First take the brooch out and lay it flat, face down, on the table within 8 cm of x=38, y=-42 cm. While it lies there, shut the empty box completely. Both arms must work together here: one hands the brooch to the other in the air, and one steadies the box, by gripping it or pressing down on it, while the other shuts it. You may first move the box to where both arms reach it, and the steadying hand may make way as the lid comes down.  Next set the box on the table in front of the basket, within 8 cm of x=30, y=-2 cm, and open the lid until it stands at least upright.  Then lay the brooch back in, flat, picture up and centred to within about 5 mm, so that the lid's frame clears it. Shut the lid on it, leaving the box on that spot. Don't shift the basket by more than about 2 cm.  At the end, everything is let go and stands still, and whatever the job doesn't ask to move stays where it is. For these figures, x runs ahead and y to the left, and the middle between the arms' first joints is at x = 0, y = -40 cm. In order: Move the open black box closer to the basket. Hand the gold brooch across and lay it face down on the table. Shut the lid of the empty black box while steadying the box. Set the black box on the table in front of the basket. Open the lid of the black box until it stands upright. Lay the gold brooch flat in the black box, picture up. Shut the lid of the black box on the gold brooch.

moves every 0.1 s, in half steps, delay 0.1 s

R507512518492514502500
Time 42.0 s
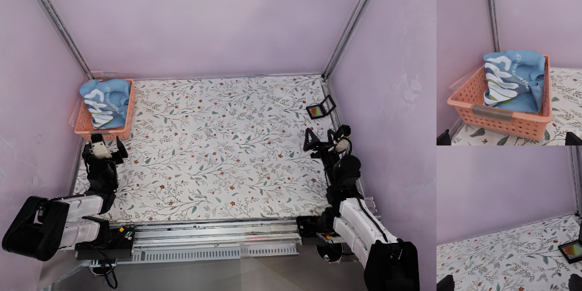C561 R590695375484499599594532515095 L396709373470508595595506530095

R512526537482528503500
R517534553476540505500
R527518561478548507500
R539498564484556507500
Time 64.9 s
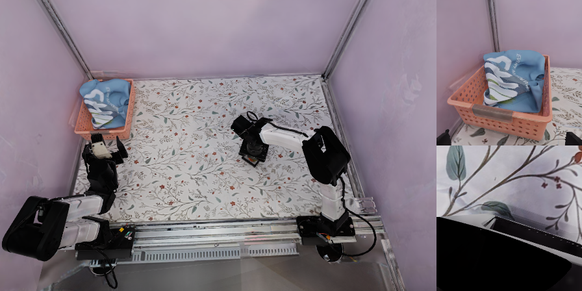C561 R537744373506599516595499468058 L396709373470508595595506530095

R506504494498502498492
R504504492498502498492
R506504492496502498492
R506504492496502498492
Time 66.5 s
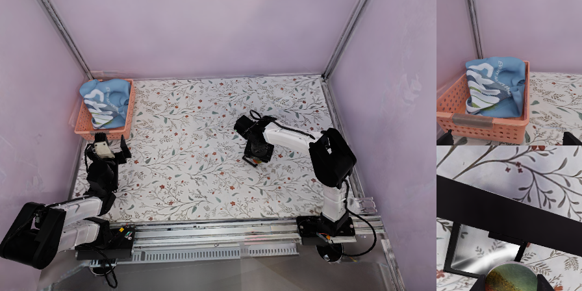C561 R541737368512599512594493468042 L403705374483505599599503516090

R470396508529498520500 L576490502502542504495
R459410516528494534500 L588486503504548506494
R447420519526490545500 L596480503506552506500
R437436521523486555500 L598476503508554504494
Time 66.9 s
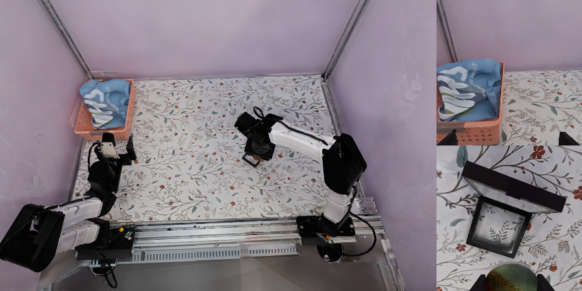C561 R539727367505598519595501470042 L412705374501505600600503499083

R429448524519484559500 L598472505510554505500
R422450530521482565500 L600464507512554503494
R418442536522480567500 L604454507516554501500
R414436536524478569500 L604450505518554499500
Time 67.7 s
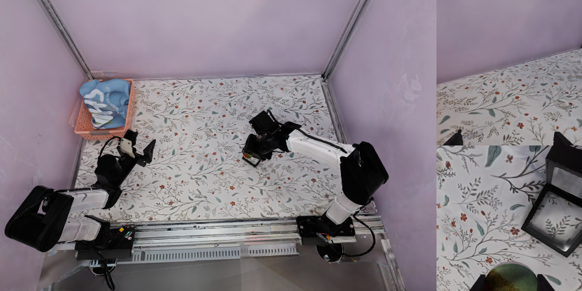C561 R529726368460589521588544480042 L436706375545506589589504455076

R410408533528476576500 L600454497522556499500
R412400529530476576500 L600458495522556499495
R416394528530476578500 L598460493522556497495
R418386528532476578500 L599460491522556497495
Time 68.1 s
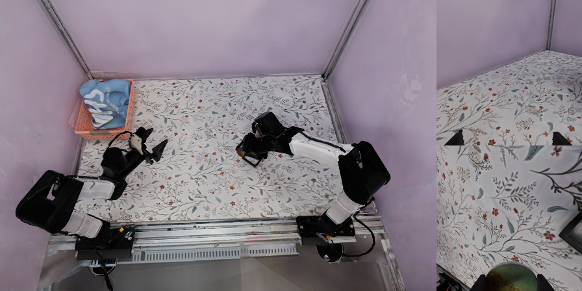C561 R522725370438576519575565487042 L449704376565503576576505435073

R420382528530476578500 L597464489520554497500
R421384526530478578500 L595464489520554497500
R423390522528476576500 L593466487520554497500
R429400518524476575500 L591470487520554499500
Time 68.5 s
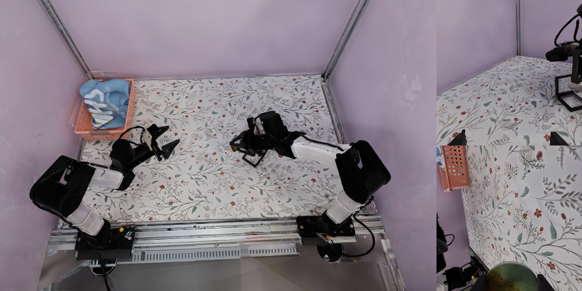C561 R514719372418554518554584496042 L462703376581499558558506419070

R433400514524476573500 L591474487520554499500
R447402511525482559500 L567476486516542499500
R453396510525482557500 L561480485514538499500
R458396506525482555500 L553484483514536499500
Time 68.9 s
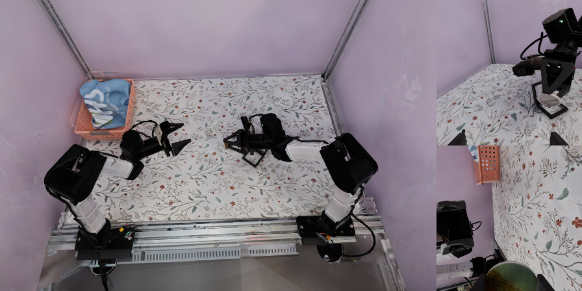C561 R507717374407533514534594500042 L473702376592497540540509409070

R460404504525482553500 L557484489514534499500
R470418502522486543500 L545488490512526499500
R474418499522488539500 L537486488510524499495
R476414497522488537500 L533486490510522499495
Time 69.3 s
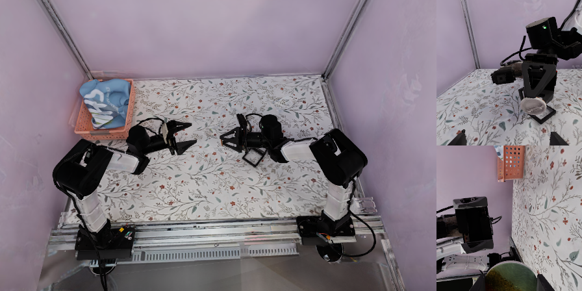C561 R503713375402518511518598504042 L479702376596495527528511405069

R478420497522488535500 L532486494510520499500
R478428497520488531500 L532488494508518500500
R478428497520490531500 L530490492508518500500
R478424499522490531500 L530490494508518500500
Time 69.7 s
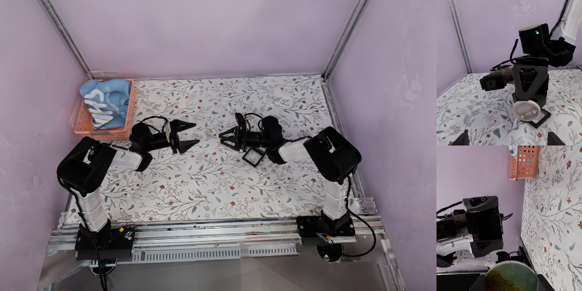C561 R502712375401509509510599505042 L483701375598494520521513403066

R478420501522490531500 L530496496506518500500
R480420499522490529500 L524500495504514502500
R482420499523492525500 L518500495504510502500
R484422497523492523500 L512498495504508502500
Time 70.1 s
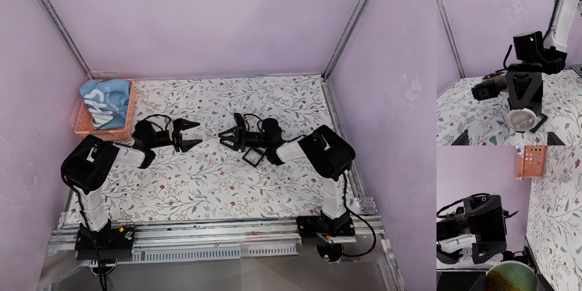C561 R501711376400504508504600505042 L485700375599494514515514402066

R484426497523494519500 L510496497504506500500
R484430497521494519500 L510496497504504500500
R486432499521494517500 L510494499
R486438497519494517500 L508496498
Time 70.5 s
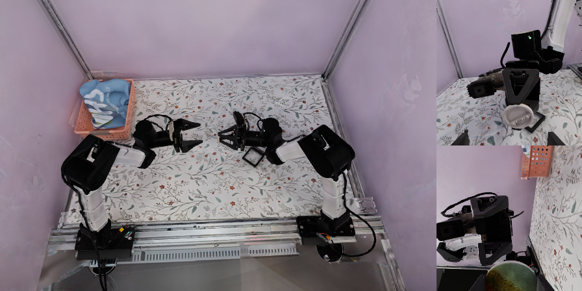C561 R500708376400500507501600507042 L486700375599494513514514402066

R490456493513496511500 L506498500
R494476492508498506500
R498488494
R502492498
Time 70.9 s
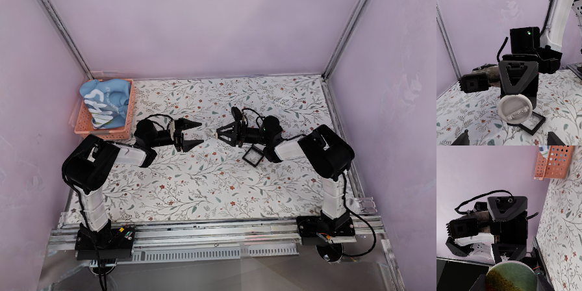C561 R499703376400494504495599514042 L487700375599493512513516402066

R502494500
R502496502
R502496502
R502496500
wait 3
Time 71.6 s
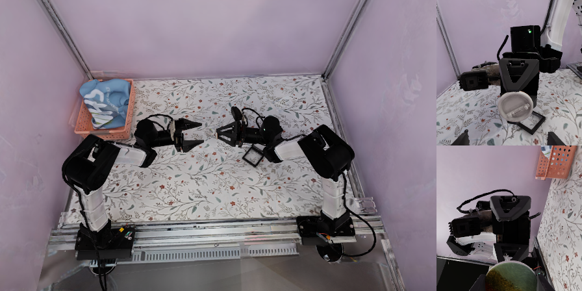C561 R499702376400494504494599514042 L487700375599494512513516402066

hold
R502504500
R502506500
R502508500
